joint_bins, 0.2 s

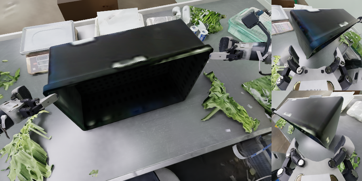R joints -114 15 141 -86 41 -13 64, 480 -350 399, 66 63 -41, 54 -78 -33, 122. L joints -33 -11 8 -105 -36 0 -47, 481 235 401, 66 -64 -40, -54 -77 34, 122. Camera 201 31 798, 45 -14 -88, -30 -95 0

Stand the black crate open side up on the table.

130 96 125 101 98 116 102 229 139 149 136 104 155 113 166 228
